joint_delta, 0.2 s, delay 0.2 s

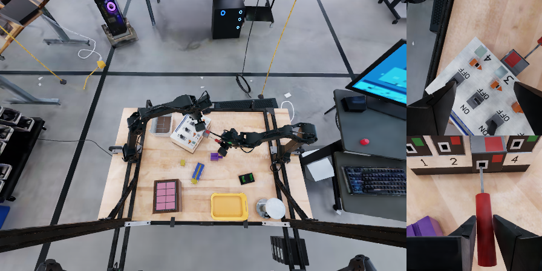R joints -7 91 42 -1 14 18, 93 -89 70, 32 56 -76, 87 -49 0, 18. L joints 23 117 112 -67 -9 9, 192 39 190, 24 -24 -94, -94 -28 -17, 62. Camera -296 20 1054, 40 0 -91, 1 -100 0

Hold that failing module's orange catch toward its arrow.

R507485481503506509487 L500500500500500500501
